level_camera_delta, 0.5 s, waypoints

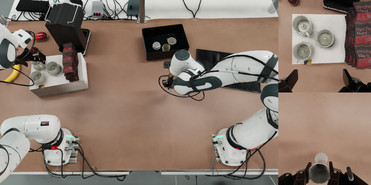R 199 1076 504, 1 100 -1, 100 -1 9, 39. L -570 842 538, -3 98 17, 99 0 16, 89. Camera 1187, -1 92 40, 100 1 0

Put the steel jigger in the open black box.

R502472506501500500461 L500500500500500500501
